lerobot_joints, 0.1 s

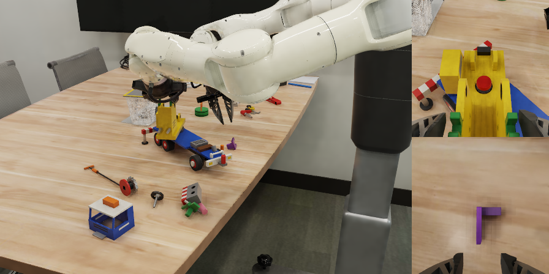R joints -11 -62 -8 -59 21 19 85, 424 -129 86, -38 19 -91, 92 18 -34, 21. L joints 22 -59 -21 -62 -33 26 -56, 565 27 175, 17 -69 -70, -97 -23 -1, 49. Camera 47 1043 529, 33 -86 -38, -93 -36 -1
{"right_j1.pos": -11.1, "right_j2.pos": -62.3, "right_j3.pos": -8.0, "right_j4.pos": -59.5, "right_j5.pos": 20.8, "right_j6.pos": 19.0, "right_j7.pos": 85.1, "right_grip.pos": 23, "left_j1.pos": 22.0, "left_j2.pos": -59.4, "left_j3.pos": -20.9, "left_j4.pos": -61.6, "left_j5.pos": -32.7, "left_j6.pos": 26.3, "left_j7.pos": -56.1, "left_grip.pos": 54}

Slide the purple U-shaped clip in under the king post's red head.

{"right_j1.pos": -11.3, "right_j2.pos": -62.2, "right_j3.pos": -8.0, "right_j4.pos": -59.8, "right_j5.pos": 20.8, "right_j6.pos": 19.2, "right_j7.pos": 84.9, "right_grip.pos": 22, "left_j1.pos": 22.0, "left_j2.pos": -59.4, "left_j3.pos": -20.9, "left_j4.pos": -61.6, "left_j5.pos": -32.7, "left_j6.pos": 26.3, "left_j7.pos": -56.1, "left_grip.pos": 53}
